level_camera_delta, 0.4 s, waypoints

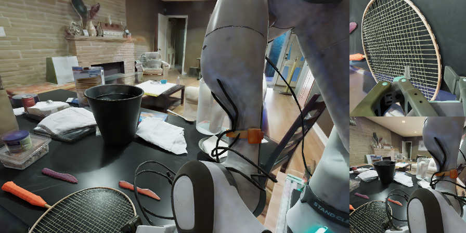R -85 462 241, -60 69 41, 53 72 -44, 51. Camera 522, 2 41 91, 100 -6 0

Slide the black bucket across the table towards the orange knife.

R507355659485503488501
